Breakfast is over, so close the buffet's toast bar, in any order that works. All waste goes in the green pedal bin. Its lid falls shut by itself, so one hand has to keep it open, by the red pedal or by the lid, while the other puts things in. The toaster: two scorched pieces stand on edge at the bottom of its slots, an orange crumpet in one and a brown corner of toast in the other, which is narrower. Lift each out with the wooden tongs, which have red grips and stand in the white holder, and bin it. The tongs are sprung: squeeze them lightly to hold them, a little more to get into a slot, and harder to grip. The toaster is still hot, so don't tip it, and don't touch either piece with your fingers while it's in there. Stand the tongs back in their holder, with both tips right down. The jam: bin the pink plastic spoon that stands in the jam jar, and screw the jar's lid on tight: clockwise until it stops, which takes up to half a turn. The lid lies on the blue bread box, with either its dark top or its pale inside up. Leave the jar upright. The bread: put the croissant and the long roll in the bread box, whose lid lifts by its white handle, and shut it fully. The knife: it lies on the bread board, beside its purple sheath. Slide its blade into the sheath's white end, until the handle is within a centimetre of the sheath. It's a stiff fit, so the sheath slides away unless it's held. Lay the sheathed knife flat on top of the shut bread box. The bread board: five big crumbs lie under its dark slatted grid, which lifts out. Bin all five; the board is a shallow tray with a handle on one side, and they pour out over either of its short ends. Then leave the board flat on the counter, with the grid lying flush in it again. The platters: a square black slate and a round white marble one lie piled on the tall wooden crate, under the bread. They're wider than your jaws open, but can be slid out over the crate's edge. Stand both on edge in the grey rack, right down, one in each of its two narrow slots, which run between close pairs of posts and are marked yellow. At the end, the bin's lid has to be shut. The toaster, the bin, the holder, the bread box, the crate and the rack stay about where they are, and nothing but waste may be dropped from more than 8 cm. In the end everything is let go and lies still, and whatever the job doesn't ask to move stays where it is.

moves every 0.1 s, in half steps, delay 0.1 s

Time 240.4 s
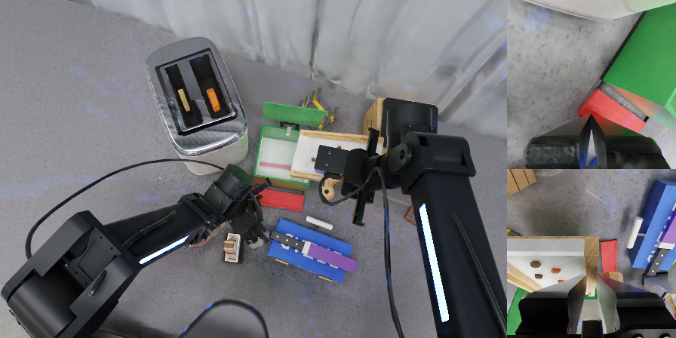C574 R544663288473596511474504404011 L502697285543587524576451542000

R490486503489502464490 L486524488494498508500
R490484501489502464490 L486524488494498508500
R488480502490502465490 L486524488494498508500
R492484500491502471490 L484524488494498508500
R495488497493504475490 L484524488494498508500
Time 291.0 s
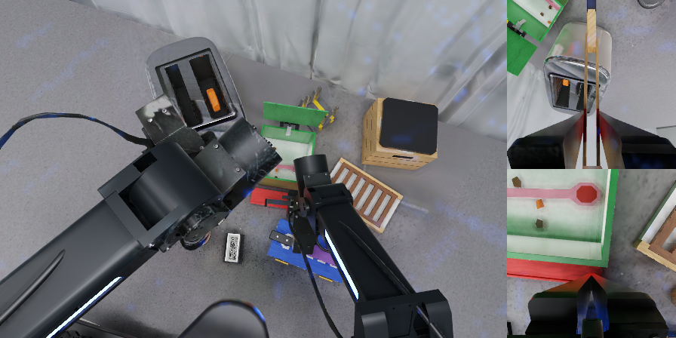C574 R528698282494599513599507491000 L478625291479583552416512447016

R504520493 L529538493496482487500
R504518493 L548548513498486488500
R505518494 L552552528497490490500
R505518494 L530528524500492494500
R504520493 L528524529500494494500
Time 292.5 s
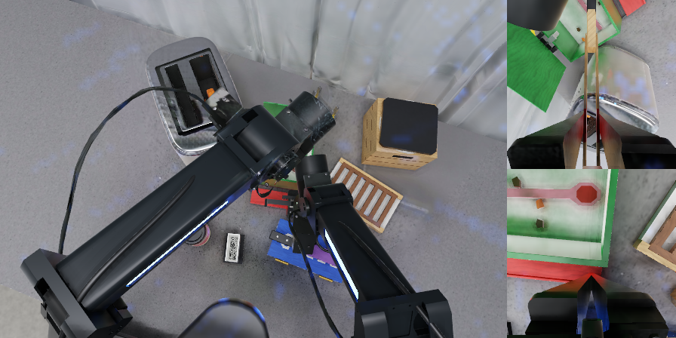C574 R528698282494599513599507491000 L499645306482586547428521434016

R504518493 L507510510
R504518493 L507510510500498500500
R505518494 L507512508
R505518494 L507510508
R504518493 L507508508498498499500
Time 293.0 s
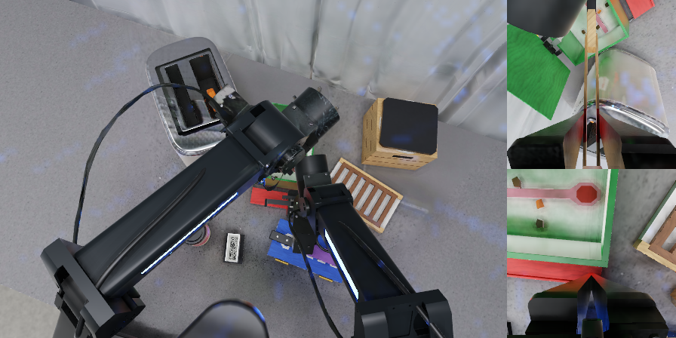C574 R528698282494599513599507491000 L501648308483587547429522433016

R505518494 L502506506
R504520493 L498504501
R504518493 L496504499
R504518493 L497504497
R504518493 L497504497
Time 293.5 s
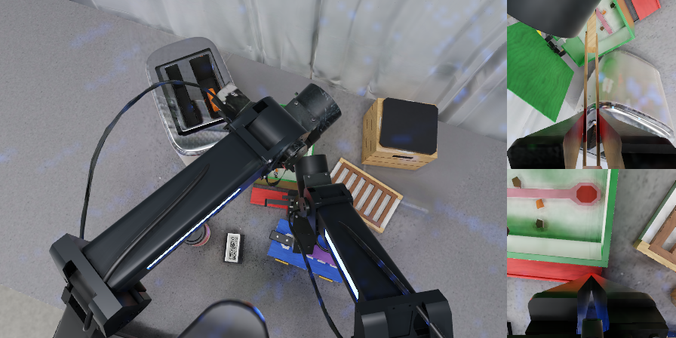C574 R528698282494599513599507491000 L502648310483587546429522433016

R505518494 L497504497
R505518494 L497504497
R504518493 L497504497
R504518493 L497504497
R505518494 L497504497
R505518494 L497504497
R504518493 L498502499
R504518493
R505518494
R505518494
R504518493 L500500500500500500514
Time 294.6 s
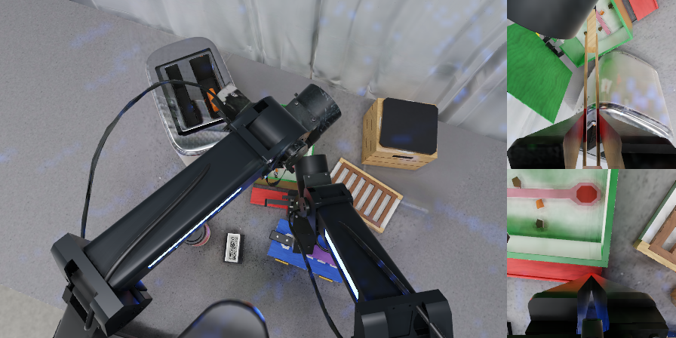C574 R528698282494599513599507491000 L502649309483587546429521433016

R504518493 L500500500502500499507
R505518494
R505518494
R504518493 L502494501
R504518493 L500494500
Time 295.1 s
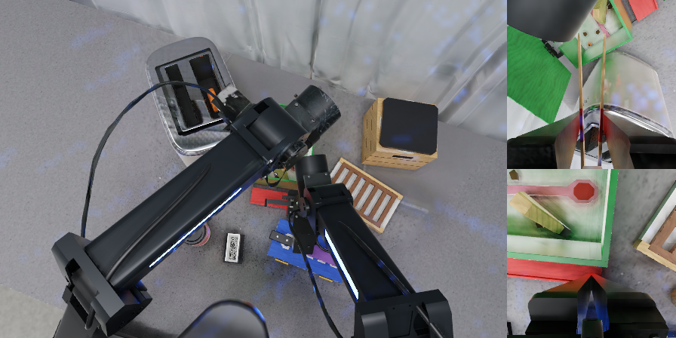C574 R528698282494599513599507491000 L502650309483587546429521433024

R504520493 L500472500
R505518494 L500450500
R505518494 L489428497504504505500
R504518493 L477424492506508513500
R504518493 L459412502513516521500
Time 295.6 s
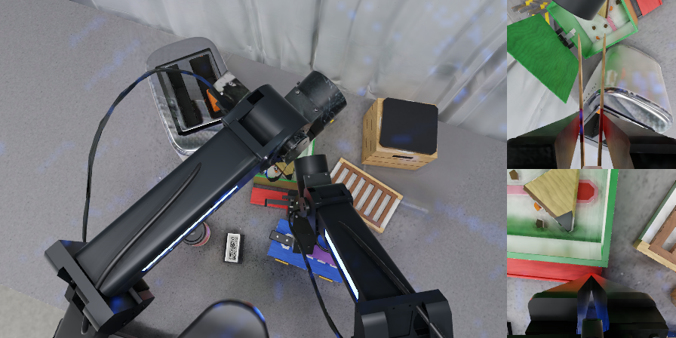C574 R528698282494599513599507491000 L502639310484586548429524434024

R505520494 L450402513518520526500
R505520494 L442408542521522529500
R505518494 L435424569524522532500
R505518494 L442460578520520532500
R504518493 L456476576519518528500
